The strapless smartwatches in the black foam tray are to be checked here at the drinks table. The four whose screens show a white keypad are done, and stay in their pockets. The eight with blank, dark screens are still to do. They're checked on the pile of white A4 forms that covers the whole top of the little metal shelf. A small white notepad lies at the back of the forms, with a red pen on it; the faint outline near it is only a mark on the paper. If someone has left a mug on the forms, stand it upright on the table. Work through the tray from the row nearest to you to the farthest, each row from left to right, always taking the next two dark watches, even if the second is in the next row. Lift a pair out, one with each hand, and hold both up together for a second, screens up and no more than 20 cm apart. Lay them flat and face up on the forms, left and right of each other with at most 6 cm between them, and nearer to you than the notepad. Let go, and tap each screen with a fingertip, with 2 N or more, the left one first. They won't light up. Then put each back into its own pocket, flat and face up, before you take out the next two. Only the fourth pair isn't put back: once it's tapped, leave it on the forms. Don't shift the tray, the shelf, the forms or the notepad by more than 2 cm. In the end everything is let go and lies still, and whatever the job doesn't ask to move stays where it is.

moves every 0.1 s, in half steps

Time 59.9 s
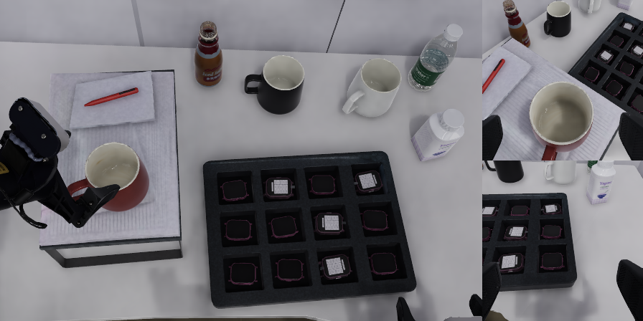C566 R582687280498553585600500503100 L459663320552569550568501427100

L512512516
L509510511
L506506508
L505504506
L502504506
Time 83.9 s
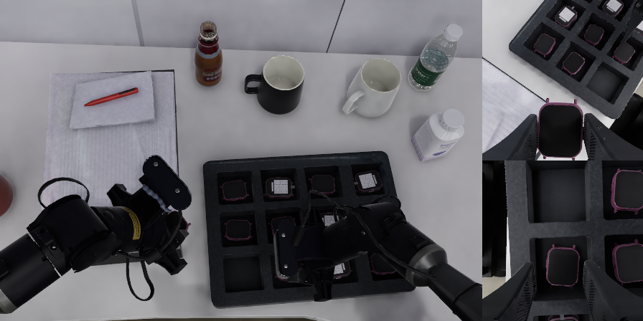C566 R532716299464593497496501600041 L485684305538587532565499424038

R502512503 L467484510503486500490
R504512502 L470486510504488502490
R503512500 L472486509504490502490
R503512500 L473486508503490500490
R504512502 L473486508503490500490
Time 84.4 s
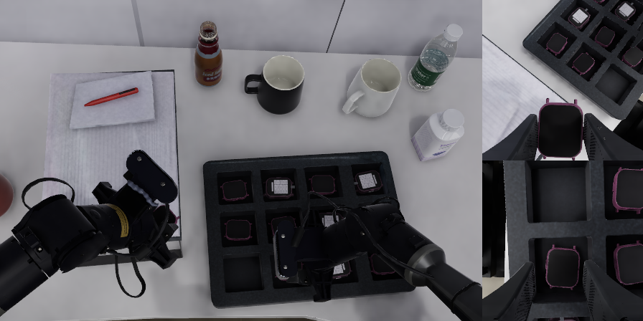C566 R532717299464593497496501600041 L481683307537586535570499428038

R504510502 L476488505503490500490
R504508502 L482490503503492500490
R504508502 L486492501
R504508502 L488492501
R501506502 L490492503
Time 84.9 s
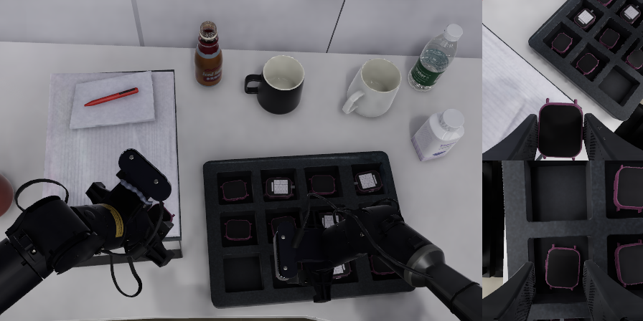C566 R532718299464593498496501600041 L480682307536586537572499431038

L490492503
L491494502
L494494502
L498496501
hold
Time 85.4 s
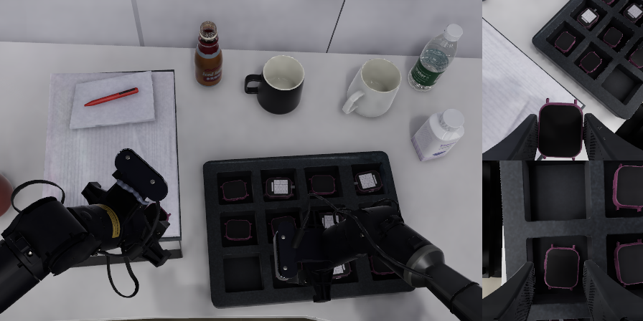C566 R532718299464593498496501600041 L479682307535586538573500431038

hold
hold
hold
R501512502502500499500
R501524504
R500522503
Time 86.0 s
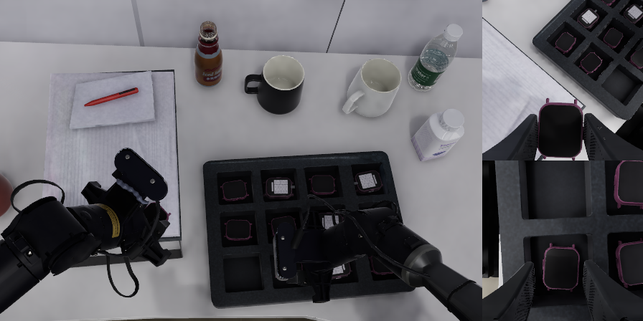C566 R533720299465594498497500600041 L479681308535586538573500431038

R498520501
R498518501
R498516501
R498516501
R500516500
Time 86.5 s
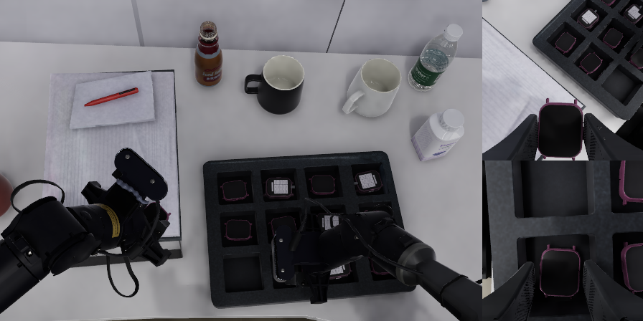C566 R532724299465594499497500600041 L479681308535586538573500431038

R500512500502498499500
R500510500
R500508500
R500510500
R499508498
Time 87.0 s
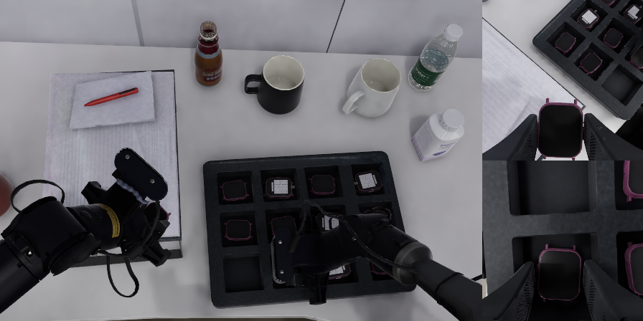C566 R533726300465594499497500600041 L479681308535586538573500431038

R499506498
hold
hold
hold
hold
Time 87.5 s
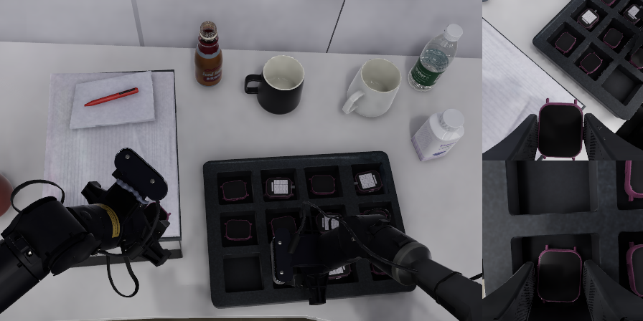C566 R533727299465594499496500600041 L479681308535586538573500431038

R499500498500498500487 L495498504
R500500500500498500487 L489498506
R500500500500500500490 L483498508
R500498500500500500491 L482498509
R500494500500500500491 L480498507
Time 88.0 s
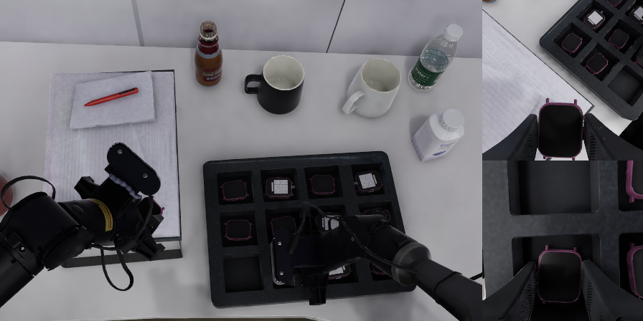C566 R532727299465594499496500600038 L476681310534586539573501432038

R500488500 L479498506
R500480500 L479498506
R500472503 L478498507500500500490
R500460503 L478498507
R498452504 L476498508
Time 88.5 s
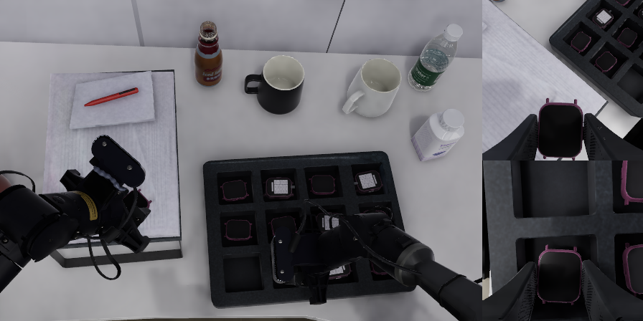C566 R532724299465594499496500600038 L471680312534585540574502433038

R500440503 L475500507
R500434503 L476500505499500498490
R483426508501502502490 L478500504
R465424514501506504490 L478502504
R470442513501506504490 L483504501
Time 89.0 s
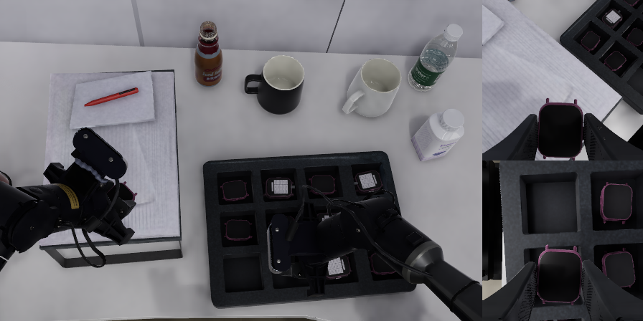C566 R528712301463593500497499600038 L466679314534585541575502433038

R463444518501508504490 L486506498
R455444520501508504490 L486506498497500500490
R447440523500510503490 L486506501
R444442525498512504490 L484506499
R440444526499512506490 L486508498
